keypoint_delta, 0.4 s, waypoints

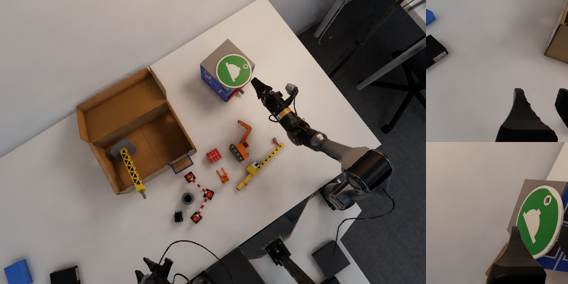R 151 898 350, -58 14 80, 35 93 9, 42. L -211 880 -240, -67 62 42, 54 2 84, 35. Camera 1088, 0 99 16, 100 0 0

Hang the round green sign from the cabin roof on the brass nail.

R501549488509481501469480485 L500500500502500504497499496
